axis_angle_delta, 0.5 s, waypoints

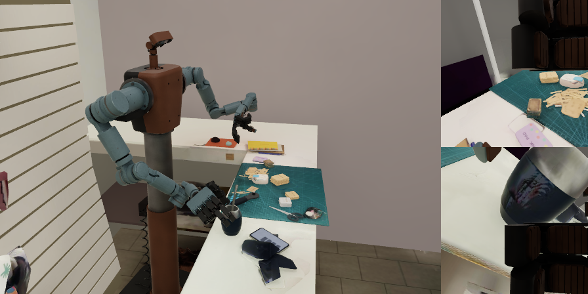R 496 -367 69, 65 29 -70, -33 94 8, 113, tips -76 -53 120, -110 -180 110, -86 -194 106, -14 -82 61, 6 -92 53. L 363 414 159, 93 0 -36, 0 -100 1, 147, tips -81 47 121, -118 210 87, -92 222 82, -12 82 61, 8 92 53. Camera 949 -1674 855, -32 88 -34, 94 35 0

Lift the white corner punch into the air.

right position: -4.5 -1.8 4.8; rotation: 0.66 -0.72 -0.22 0.1; gripper: 11.5; thumb: 0.0 0.0 0.0; index: 0.0 0.1 0.0; middle: 0.0 0.1 0.0; ring: 0.0 0.0 0.0; little: 0.0 0.0 0.0
left gripper: 14.6; index: 0.0 0.0 0.0; middle: 0.0 0.0 0.0; little: 0.0 0.0 0.0
